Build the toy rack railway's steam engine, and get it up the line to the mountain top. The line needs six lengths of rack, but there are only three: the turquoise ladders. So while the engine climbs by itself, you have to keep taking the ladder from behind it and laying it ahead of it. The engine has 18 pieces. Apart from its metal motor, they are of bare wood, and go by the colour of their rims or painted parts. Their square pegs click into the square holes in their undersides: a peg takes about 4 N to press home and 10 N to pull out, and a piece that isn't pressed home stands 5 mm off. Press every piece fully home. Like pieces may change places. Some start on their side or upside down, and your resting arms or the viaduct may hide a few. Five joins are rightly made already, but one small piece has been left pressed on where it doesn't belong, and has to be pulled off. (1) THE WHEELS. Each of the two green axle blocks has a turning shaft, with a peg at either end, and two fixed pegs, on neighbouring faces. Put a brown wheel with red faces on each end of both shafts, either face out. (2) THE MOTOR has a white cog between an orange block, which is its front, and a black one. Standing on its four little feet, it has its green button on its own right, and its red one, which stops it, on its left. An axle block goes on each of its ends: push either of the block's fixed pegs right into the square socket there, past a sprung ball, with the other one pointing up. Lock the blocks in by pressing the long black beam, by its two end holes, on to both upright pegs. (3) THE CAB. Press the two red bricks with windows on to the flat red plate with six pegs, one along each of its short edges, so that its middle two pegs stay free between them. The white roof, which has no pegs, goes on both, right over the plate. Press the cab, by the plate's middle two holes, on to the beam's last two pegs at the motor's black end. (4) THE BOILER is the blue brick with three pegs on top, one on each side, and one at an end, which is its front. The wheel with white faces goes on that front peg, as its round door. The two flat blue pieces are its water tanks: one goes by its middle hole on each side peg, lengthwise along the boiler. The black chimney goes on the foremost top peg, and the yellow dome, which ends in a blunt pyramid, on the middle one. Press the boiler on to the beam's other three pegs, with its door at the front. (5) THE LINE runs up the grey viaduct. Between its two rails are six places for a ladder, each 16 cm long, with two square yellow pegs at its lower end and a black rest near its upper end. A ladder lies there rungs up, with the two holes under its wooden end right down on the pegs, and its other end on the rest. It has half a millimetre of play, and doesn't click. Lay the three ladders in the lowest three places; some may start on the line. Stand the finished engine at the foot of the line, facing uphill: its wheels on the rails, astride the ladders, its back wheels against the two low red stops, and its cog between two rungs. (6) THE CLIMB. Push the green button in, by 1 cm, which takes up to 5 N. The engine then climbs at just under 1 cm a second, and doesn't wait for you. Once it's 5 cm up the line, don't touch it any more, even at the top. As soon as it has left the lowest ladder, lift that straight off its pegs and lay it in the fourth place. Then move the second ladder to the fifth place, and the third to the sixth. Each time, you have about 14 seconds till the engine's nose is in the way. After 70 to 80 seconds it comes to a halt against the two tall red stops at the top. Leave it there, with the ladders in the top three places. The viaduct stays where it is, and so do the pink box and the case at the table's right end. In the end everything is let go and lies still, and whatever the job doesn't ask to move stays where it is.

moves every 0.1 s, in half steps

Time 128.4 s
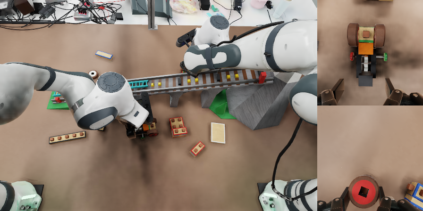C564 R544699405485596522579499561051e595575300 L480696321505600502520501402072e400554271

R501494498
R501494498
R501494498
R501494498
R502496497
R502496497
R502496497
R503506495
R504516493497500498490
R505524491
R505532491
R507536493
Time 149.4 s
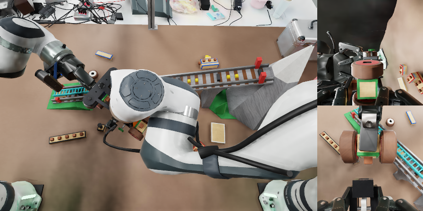C564 R474649315473591530556490582047e599554259 L463637324577521439490597522043e379550276

R503466499504504505490 L512488515494496491490
R503472499 L512488515495496490490
R503472499 L512488515495496490490
R504472498 L509492512495496492490
R504472498 L505498510497498493490
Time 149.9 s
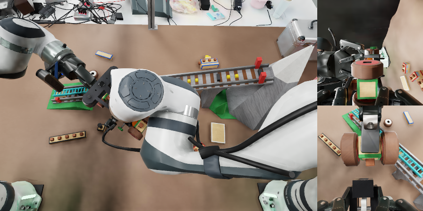C564 R474647316473591531558490581047e599554259 L465635325578518441492598520043e379551277

R502474497 L502500508
R503482495 L499500506
R505490496 L499500506
R507500497 L498500503
R506506499
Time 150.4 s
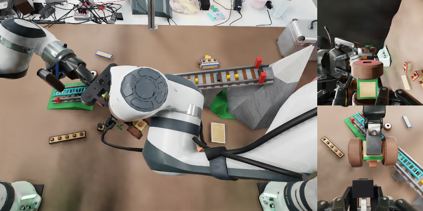C564 R474644315471590532557490581047e601553258 L465635326579516441493598518043e380551278

R506508499
R503504499
hold
hold
R497498501
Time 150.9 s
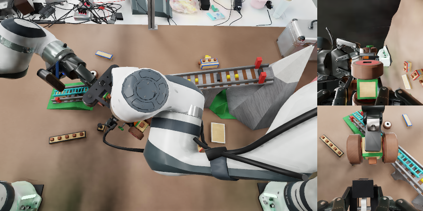C564 R475645315472591532557489581047e601553258 L465635326579516441494598519043e380551278

hold
hold
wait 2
L499500490500500504490
L500500481501502506490
L502502471502502508490
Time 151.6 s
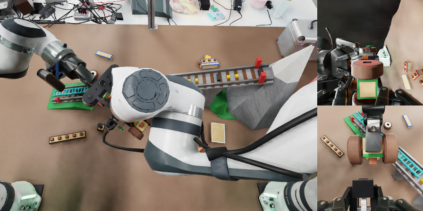C564 R474644315471590532557490581047e601553258 L465635326579516441494598519043e380551278

L504502460501502510490
L505502461503502511490
L507502466503500511490
L504500474504500509490
L500500481504498509490
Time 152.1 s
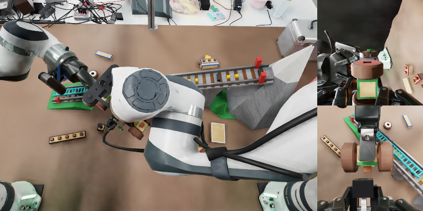C564 R474644315471590532557490581047e601553258 L466636323578517439494598519043e380551277

L498500485504498509490
L498502487504498509490
L498500487502498508490
L498500487502498508490
L498500487502498508490
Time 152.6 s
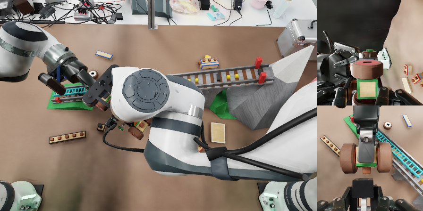C564 R474644315471590532557490581047e601553258 L466636322578518440493598520043e379550275

L497498489500500507490
L497498493
hold
hold
L501504503
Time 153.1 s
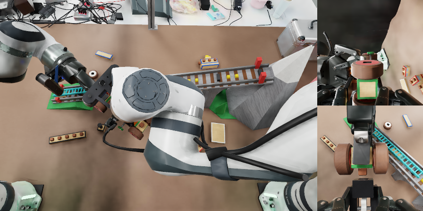C564 R474644315471590532557490581047e601553258 L466635320577521440490597520043e378549273

L501504503
L501504503
L501504503
L501504503
L501504503
L501504503
L501504503
L501502503
hold
L502498504
L502496504
L502496504
L501498503
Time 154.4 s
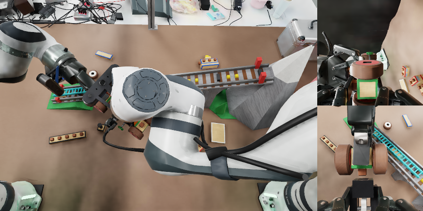C564 R474644315471590532557490581047e601553258 L466636321577521440490597520043e378549273

hold
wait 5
L502496501503500499490
L503496502
L507498500
L511500497
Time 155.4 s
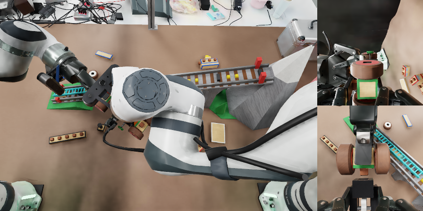C564 R474645315471590532557490581047e601553258 L466636321577521440490597520043e379550274

L513502494
L513504494
L512504496
L511504497
L510504499
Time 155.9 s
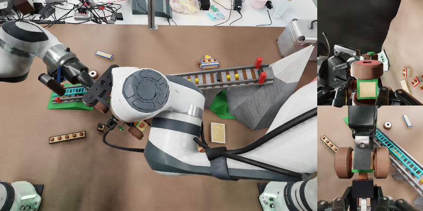C564 R474645315471590532557490581047e601553258 L467636320576521439490597520043e379550274

L509504501
L509504501
L509504501
L510504499
R498496499 L508502498
R497494498 L507500497
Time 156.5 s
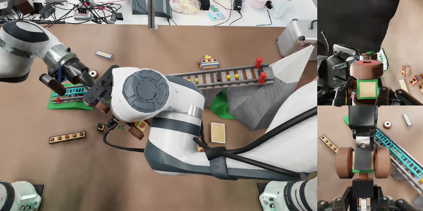C564 R475645315472591532557490581047e601553258 L468636320577522440489597521043e379550273

R497494498 L507498497
R497492498 L505498496
R496492500 L505498496
R494492499 L505498496
R494492499 L505498496
R494492499 L505498496
R496492500 L504498498
R496492500 L504498498
R496492500 L502498497
R496492500 L493500503502500501490
R496492500 L485504509500498504490
R496492500 L479502511
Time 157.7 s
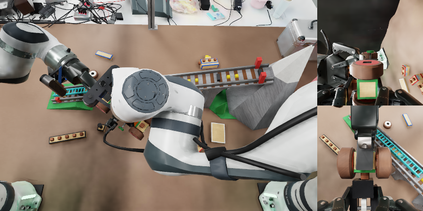C564 R475645315472591532557490581047e601553258 L468637321578521440489597521043e379550274

R497494501 L475500513
R498496499 L477500511
L479500511
L480500509
R500502496 L480500509
R500502496 L482500506
R500502496 L485500505
R500502496 L489502503
R500502496 L494502499
R500502496 L498504496
L501504494
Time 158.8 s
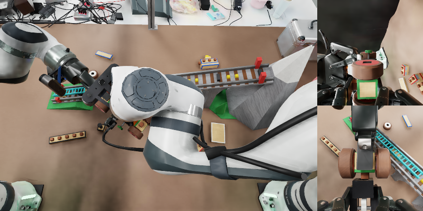C564 R474644315471590532557490581047e601553258 L468637321578521441489597521043e379550274

L505506491
L508506491
L510504492
L510504492
R501496503 L509502494
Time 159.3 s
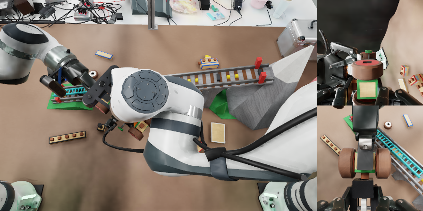C564 R474645315471591532557490581047e601553258 L468638320578521441489597520043e379549273

R500496504 L509502494
R500496504 L509502494
R500496504 L509502494
R498496503 L509500494
R498494503 L509500494
R498494503 L508500495
R498494503 L508500495
R498494503 L508500495
R498494503 L508500495
R498494503 L509500494
R498494503 L507500493
R498494503 L507500493
R498494503 L495492497500496500490
R498494503 L483486501503490499490
R498494503 L478486505503492499490
R498496503 L474486508503492499490
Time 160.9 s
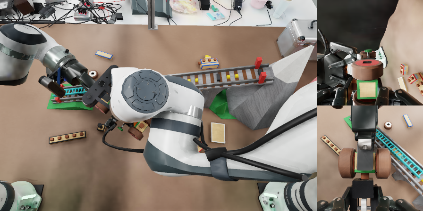C564 R474644315471590532557490581047e601553258 L468637320579522443488597522043e378549272

L476488509
R505504503 L479494508
R508508502 L481496507
R508508502 L484498507
R508508502 L485498505
R508508502 L488498504
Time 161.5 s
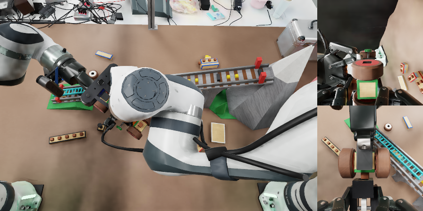C564 R473643315470590532557490581047e601553258 L467636321579523444488597522043e377548270

R506508501 L491500499
R507508500 L498500496
R506508499 L501498491
R506508499 L506496490
R504506500 L507494488
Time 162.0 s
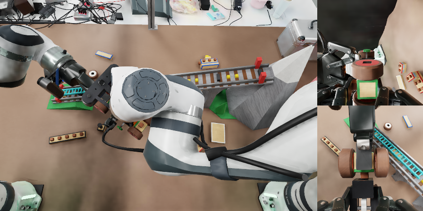C564 R474644315471590532557490581047e601553258 L467638321580523445487597522043e377548270

R503502499 L508492486
R502500501 L508490486
L508490486
L508488486
R499496502 L507488485
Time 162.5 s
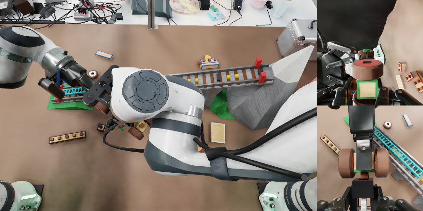C564 R474645315471590532557490581047e601553258 L468638321580524445486597522043e377548270

R497496501 L507486485
R497496501 L507486485
R497496501 L506486487
R498496503 L506488487
R498498503 L505490489
R497500505 L505494491
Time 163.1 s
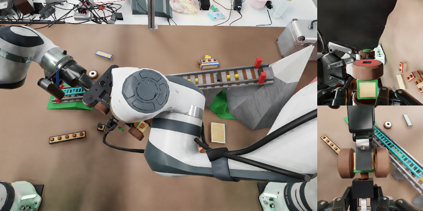C564 R475644314472591531557490581047e602553258 L468637320581523445487597522043e377548269

R497502505 L505496491
R497502505 L505498491
R497502505 L501500494
R495502504 L496502500
R495502504 L493502503
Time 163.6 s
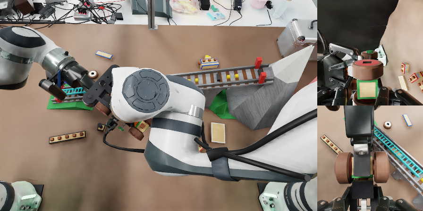C564 R475644315471590532557490581047e602553258 L469636318580523445488597522043e377548269

R495502504 L493502503
R495502504 L493502503
R495502504 L492502505
R498502503 L492502505
R498502503 L492502505
L493502503
L493502503
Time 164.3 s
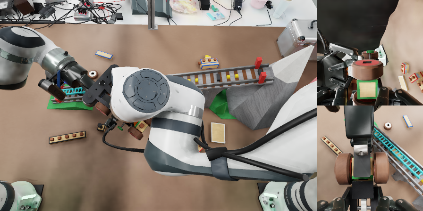C564 R474644315471590532557490581047e601553258 L469636319580522445488597522043e377548269

R495498504 L499502497
R490494508502500501490 L505504491498502499490
R486490510 L511504486
R483486513502500504490 L517504480498504499490
R482484515 L521504478
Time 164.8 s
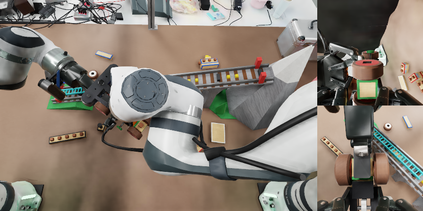C564 R473644315471590532557490581047e601553258 L469636319581522445488597521043e377548269

R480482518504500505490 L523506474
R480482518504500505490 L523504474
R480482518504500505490 L523504474
R480482518504500505490 L523504474
R480482518504500505490 L523504474
R488488512502500504490 L519504481
R494492506502500501490 L515502488
R501498503500500500490 L509502494500502500490
R506502499499500497490 L503500499
R506502499
R506502499
R506502499
R506502499
R506502499
R506502499
R506502499
R506502499
R506502499
R504502500
R504502500
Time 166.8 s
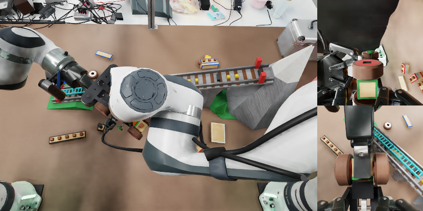C564 R474644315472590532557489581047e601553258 L469637319580522445488597521043e377548269

hold
hold
hold
hold
hold
L499498497500500500526
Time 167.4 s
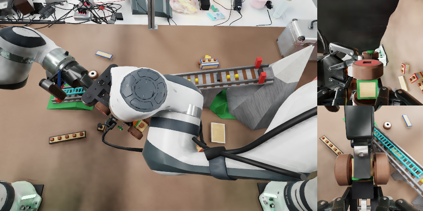C564 R474644315472590532557489581047e601553258 L469637319580522444488597521043e377548270

L498498499500500500526
L500498500500500500526
L499502502502498501519
R497498493 L499506509503496502506
R496498491 L498506508
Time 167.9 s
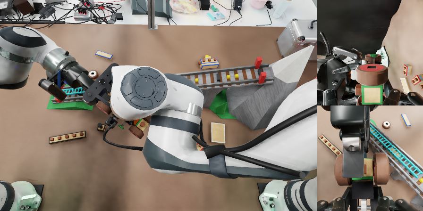C564 R475645316473591532557489581047e601553258 L469636318580521443489597521069e377548270

R496498491 L498506508
R495498492 L498506508
R498498496 L500504504
R498496496
R498496499
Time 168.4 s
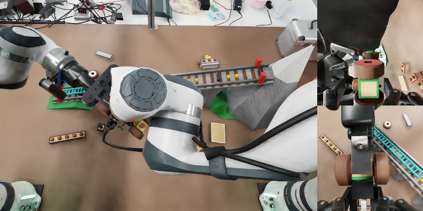C564 R474645315472591532557489581047e601553258 L469637319580522445488597522069e377548270

hold
L492496502
L484494507
L467490519
L449486530
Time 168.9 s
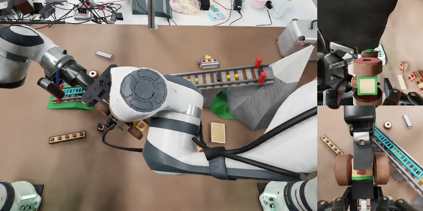C564 R474645315472591532557489582047e601553258 L467636321581523445487597522069e377548269

R501512498498498499490 L439480538
R504526498497496498490 L435476540
R503566495493488496490 L450480532
R504602490489480491490 L466484521
R502644489484472488490 L482490510
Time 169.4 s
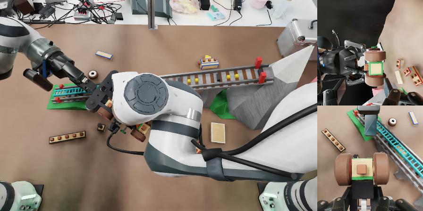C564 R475652313472592528551489586047e599554259 L458634327581524447487596523069e375548270

R499672490481468486490 L492494505496504500500
R495684492481466486490 L494496501496504500500
R495688492481466486490 L494498501496504500500
R494680491481468486490 L496498500496504500500
R492670490481470486490 L494498501496504500500
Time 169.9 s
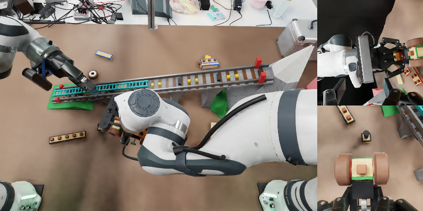C564 R478684310478597513529493596047e586563264 L458633326581523446488596523069e375548270

R488642493481474488490 L496498502
R484620495484478492490 L500500504
R482584498486486496490 L502504504
R483556497488492497490 L503504502
R485530498490496501490 L503504502
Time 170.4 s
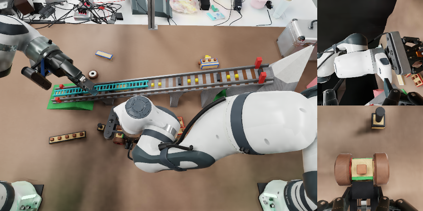C564 R478703310483598506516497599047e577571270 L457633327581522445488597522069e375548271

R486514496490500501490
R491508495490502501490
R493508496490502501490
R496510495490502501490
R498512496491502499490
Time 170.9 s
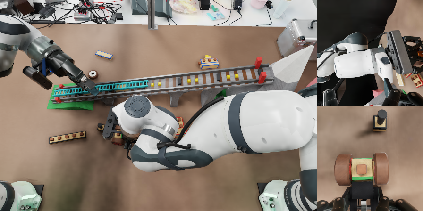C564 R476703310482598504515498599047e577572270 L457633327580522445488597522069e375549272

R499510497493502500490
R498510499
R498506499
hold
hold
